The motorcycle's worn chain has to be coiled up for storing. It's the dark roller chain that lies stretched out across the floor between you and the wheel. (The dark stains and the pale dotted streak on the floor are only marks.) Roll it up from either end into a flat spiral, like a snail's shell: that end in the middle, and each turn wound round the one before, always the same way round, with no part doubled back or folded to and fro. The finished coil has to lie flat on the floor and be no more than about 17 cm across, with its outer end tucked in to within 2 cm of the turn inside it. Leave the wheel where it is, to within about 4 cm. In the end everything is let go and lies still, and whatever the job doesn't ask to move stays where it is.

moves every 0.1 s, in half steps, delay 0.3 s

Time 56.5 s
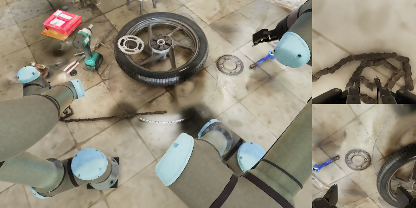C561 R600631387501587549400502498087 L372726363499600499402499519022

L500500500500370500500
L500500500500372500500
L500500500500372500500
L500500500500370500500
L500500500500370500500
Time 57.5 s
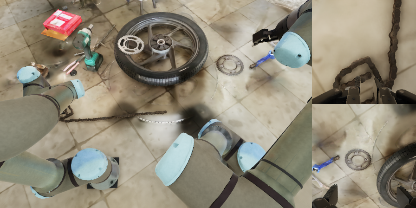C561 R600631387501587549400502498087 L372726363501600499530499404022

L500500500500370500500
L500500500500370500500
L500500500500370500500
L500500500500370500500
L500500500500370500500
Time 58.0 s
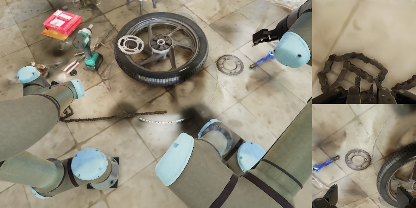C561 R600631387501587549400502498087 L372726363501600500597499476022

L500500500500370500500
L500500500500370500500
L500500500500370500500
L500500500500370500500
L500500500500370500500
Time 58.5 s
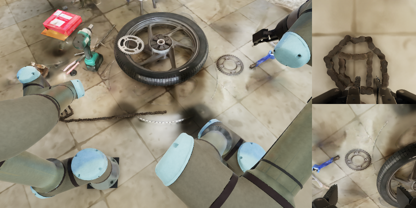C561 R600631387501587549400502498087 L372726363500600501577499564022

L500500500500370500500
L500500500500370500500
L500500500500370500500
L500500500500372500500
L500500500500372500500
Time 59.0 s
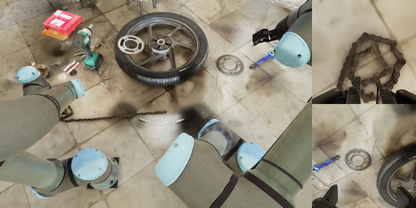C561 R600631387501587549400502498087 L372726363499600500475499597022

L500500500500370500500
L500500500500370500500
L500500500500370500500
L500500500500390500500
L500500500500408500500
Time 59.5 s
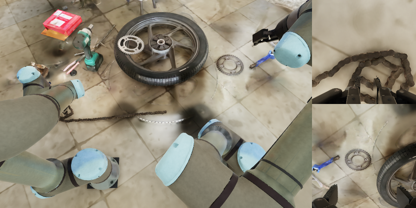C561 R600631387501587549400502498087 L372726363499600499404499528022

L500500500500452500500
L500500500500480500500
hold
hold
L500504504
